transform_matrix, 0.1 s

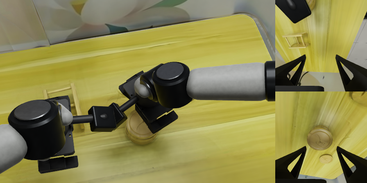R 400 4 71, 1 1 -100, 91 41 1, 89. L 317 194 173, 4 3 -100, -100 -2 -4, 89. Camera 30 92 868, 47 -8 -88, -17 -98 0
right matrix: -0.413 0.911 0.011 0.400 0.911 0.413 0.005 0.004 0.000 0.012 -1.000 0.071; gripper: 0.089
left matrix: 0.023 -0.999 0.040 0.317 -0.999 -0.022 0.025 0.194 -0.024 -0.041 -0.999 0.173; gripper: 0.089

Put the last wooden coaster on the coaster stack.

right matrix: -0.374 0.927 0.003 0.429 0.927 0.374 0.005 -0.035 0.004 0.005 -1.000 0.077; gripper: 0.090
